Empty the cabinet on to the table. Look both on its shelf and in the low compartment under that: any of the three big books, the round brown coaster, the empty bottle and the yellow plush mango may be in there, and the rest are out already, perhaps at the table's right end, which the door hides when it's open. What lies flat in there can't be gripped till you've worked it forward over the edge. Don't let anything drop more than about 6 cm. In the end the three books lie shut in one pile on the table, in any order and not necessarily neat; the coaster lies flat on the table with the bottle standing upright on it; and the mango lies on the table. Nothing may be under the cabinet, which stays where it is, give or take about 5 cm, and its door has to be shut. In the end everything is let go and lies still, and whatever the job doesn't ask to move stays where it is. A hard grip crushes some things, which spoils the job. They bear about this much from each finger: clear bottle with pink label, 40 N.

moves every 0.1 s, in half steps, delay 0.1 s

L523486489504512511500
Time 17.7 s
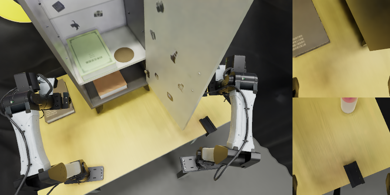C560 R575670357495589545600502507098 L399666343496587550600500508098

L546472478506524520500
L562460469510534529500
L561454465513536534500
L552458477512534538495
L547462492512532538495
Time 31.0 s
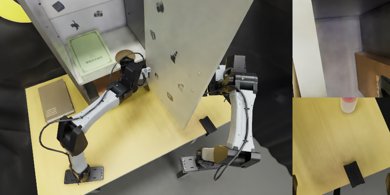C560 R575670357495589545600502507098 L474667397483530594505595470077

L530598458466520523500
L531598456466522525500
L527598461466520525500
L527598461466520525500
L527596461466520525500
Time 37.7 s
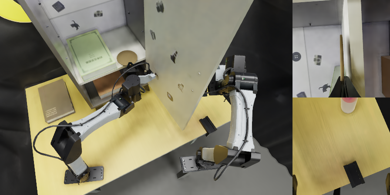C560 R575670357495589545600502507098 L479656389487502599497600497003

L497488493
L495488495
L495488495
L497488495
L497488495
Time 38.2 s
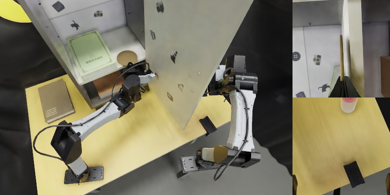C560 R575670357495589545600502507098 L479656389487502599498600497003

L497490495
L497492495
L498496498
hold
hold
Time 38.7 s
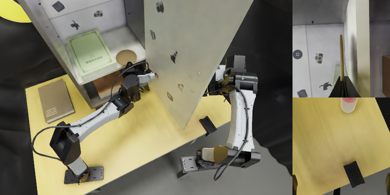C560 R575670358495589545600502507098 L478654388487501599499600498003

L502504500
hold
L502504500
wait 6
L516496477502506500498
L531488452502510500498
L544482432502514500498
L539480421502514498498
L529486418500514498498
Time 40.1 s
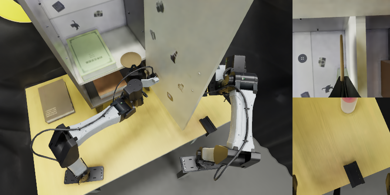C560 R575670358495589545600502507098 L485652381493500600500600500003

L524498421498512500498
L522528431494512501498
L520556439490510500498
L516576446485510501498
L511588459484508500498
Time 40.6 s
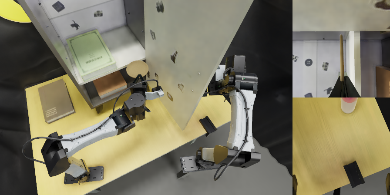C560 R575670358495589545600502507098 L492653365504501600502600499003

L505594470484506500498
L499596477484506500498
L499600477484506500498
L499598475484506500498
L501596476484508500498
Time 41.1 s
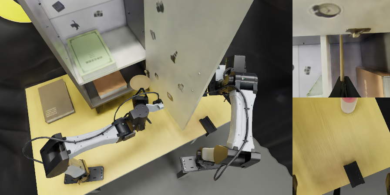C560 R575670358495589545600502507098 L493670359508511599501599489003

L499596475484508500498
L498600475482508500498
L500602473482508500498
L498602473482508500498
L496606470481508502498
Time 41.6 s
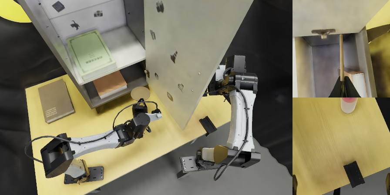C560 R575670358495589545600502507098 L492688354511521597500598479003

L496610470479508503498
L496612470479508503498
L495614468479508503498
L491616465478508505498
L490614465479508503498
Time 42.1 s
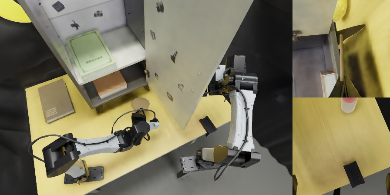C560 R575670358495589545600502507098 L491704348514531594498595469003

L488608464479508503498
L489598467481506502498
L493584478487504503498
L496572489493504503498
L495566497
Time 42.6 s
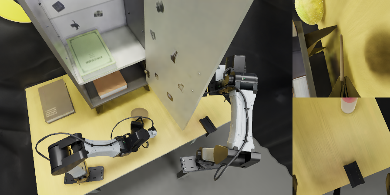C560 R575670358495589545600502507098 L489720343517540590494592460003

L494562499
L494556501497502503498
L494552501497502505498
L490542500496502507498
L488534497494502509498
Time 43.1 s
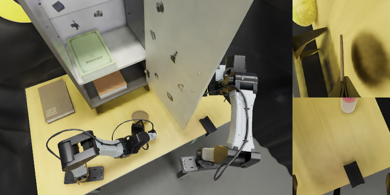C560 R575670358495589545600502507098 L490728343518541590494591460003

L487530495494502509528
L485534493491502510528
L482542490484502515520
L478554487475502519500
L479558485463502520500
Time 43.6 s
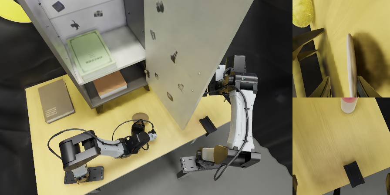C560 R575670358495589545600502507098 L489730342518543588492590457030

L480554487455502518500
L483540494454498514500
L482532496457498511500
L480524487465496509500
L478518479474496506500
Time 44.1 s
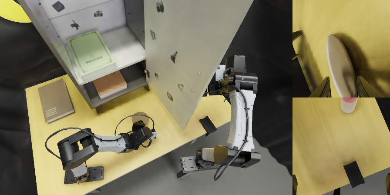C560 R575670358495589545600502507098 L489734342515561578487579440030

L474516461484496507500
L474510453490496506500
L474502445492498506500
L467500439493498511500
L464466449496498509500
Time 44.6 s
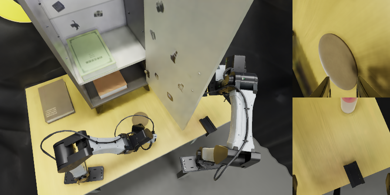C560 R575670358495589545600502507098 L489733335516566573489575434030

L469434456498498508500
L469446473498496508500
L476472488500496510500
L474506496497494514500
L472520496496496516500
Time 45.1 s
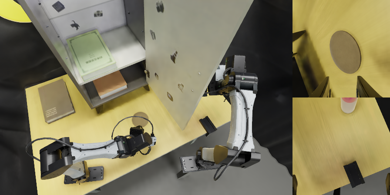C560 R575670358495589545600502507098 L488722329518566573490575435030

L478518497497496514500
L482514500499498512500
L485512501500498510500
L492510500499498506500
L496508501
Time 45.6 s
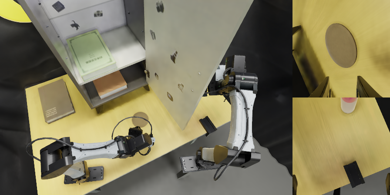C560 R575670358495589545600502507098 L486724329514567573488574434030

hold
hold
hold
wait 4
L498480510505488489511
L494460519509476479511
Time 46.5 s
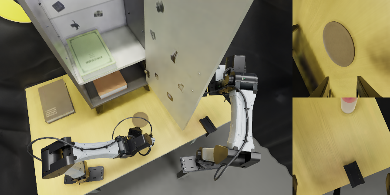C560 R575670358495589545600502507098 L485725329513568572487573433032

L487444528513466472516
L483434531515460469510
L474428533516456465516
L470428534519454463511
L468428534519456463516
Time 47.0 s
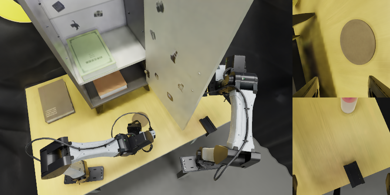C560 R575670358495589545600502507098 L485716333508561579512578439057

L466430531518458465510
L466428531518458465516
L467428529519460463511
L465428529519460463516
L461430528519460463511
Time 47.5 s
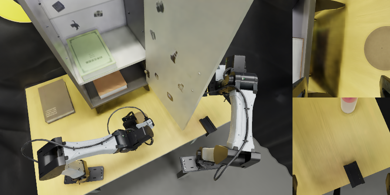C560 R575670358495589545600502507098 L481703339499551586545577455084

L459430528518460465512
L459430528520462466507
L457430525520462466500
L456430523521462464500
L454430522523464464500
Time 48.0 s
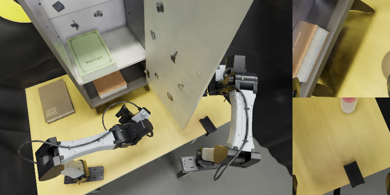C560 R575670358495589545600502507098 L477693344491544589567569473096

L452432522523464464500
L450432521523464464500
L452432522523464464500
L450432520524464465500
L448436519524464466500
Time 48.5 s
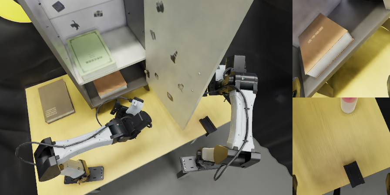C560 R575670358495589545600502507098 L472682349480536591584553497096

L449438517524464466500
L449440517524466466500
L447444517524466468500
L447450517523466470500
L447450517525466471500
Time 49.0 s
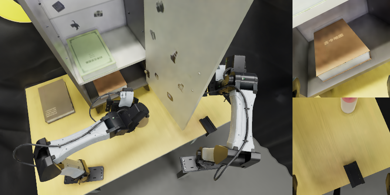C560 R575670358495589545600502507098 L464671353469529591593530522096

L447452517525468471500
L447456515525468473500
L447456515525468473500
L447456515525470473500
L447458515525470473500
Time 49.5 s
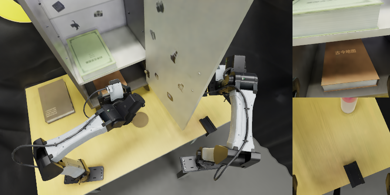C560 R575670358495589545600502507098 L456661357458523588590504543096

L445460514524470475500
L446460512525470473500
L446464512524470475500
L445466514523472479500
L444468514521472480500
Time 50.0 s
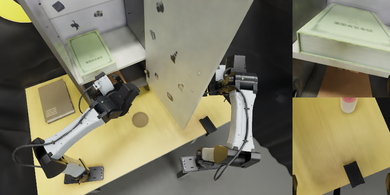C560 R575670358495589545600502507098 L448652361447519582579477557096

L443470516521472480500
L459480509515480489500
L475494502507488497500
L487504495499494504500
L489504495497496505500
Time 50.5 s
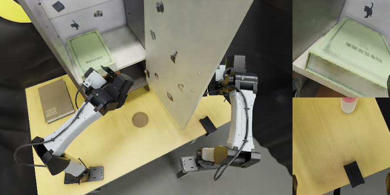C560 R575670358495589545600502507098 L441647364439517577568460562096

L491504496496496507500
L490502498496498507500
L492502498497498505500
L494502499497498505500
L496502499
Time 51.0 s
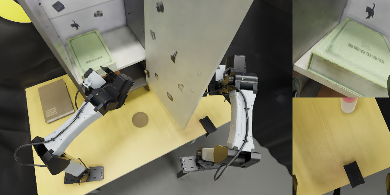C560 R575670358495589545600502507098 L440647364438516577567461563096

L498502500
hold
hold
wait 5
L480502508
L462502514500498498500
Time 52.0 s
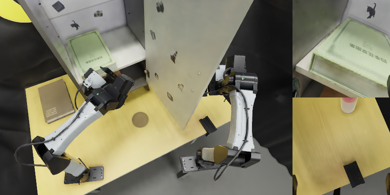C560 R575670358495589545600502507098 L440647364437516576568463564096

L452502524503496497500
L456490531506498493500
L474488535506500491500
L485490538504502491500
L485494538503500495500
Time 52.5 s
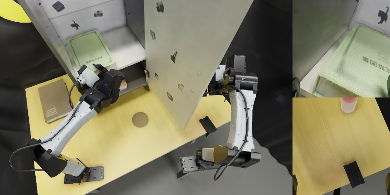C560 R575670358495589545600502507098 L431648369432515572564464568096

L482496541501496496500
L479496540503494497500
L477492538503494495500
L486492526503498495500
L490492518
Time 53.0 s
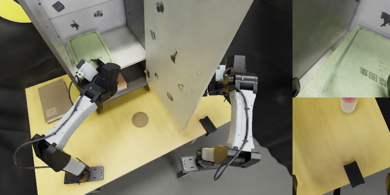C560 R575670358495589545600502507098 L428649376430516569561464570096

L505494513503508497500
L517492514503516495500
L536494514503526495500
L556496515504538491500
L573496514505546489500
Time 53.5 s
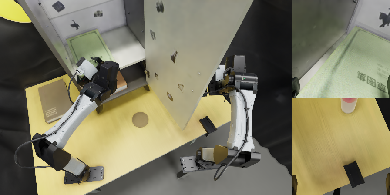C560 R575670358495589545600502507098 L428648377431515571563466569096

L584496517505552489500
L595498515507554487500
L595498513507554487500
L594498509505546487500
L596498510505538485500
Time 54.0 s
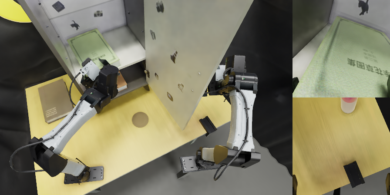C560 R575670358495589545600502507098 L436649378445516582575467557096

L603498509505532485500
L602498511505526485500
L604496513505522487500
L602496513505520485500
L598498510505520485500
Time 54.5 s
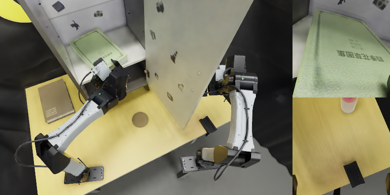C560 R575670358495589545600502507098 L450650379454517587581467549097

L590498508505518485500
L574498507505516485500
L569498505503516486500
L561498504503514486500
L561498504503514486500
